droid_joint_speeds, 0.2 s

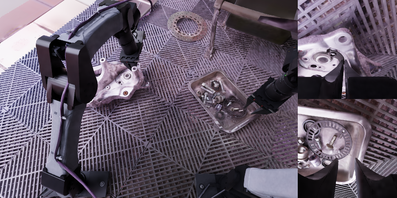R joints -24 91 62 -51 6 28, 256 -363 73, 11 -16 -98, -79 -61 1, 27. L joints -18 140 129 -73 10 -5, 431 79 60, 4 -19 -98, -23 -96 18, 1. Camera 46 3 565, 44 2 -90, 2 -100 -1

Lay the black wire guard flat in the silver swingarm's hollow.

[0.00, 0.00, 0.00, 0.00, 0.00, 0.00, 0.68, 0.00, -0.02, -0.01, -0.01, -0.01, 0.00, 1.00]
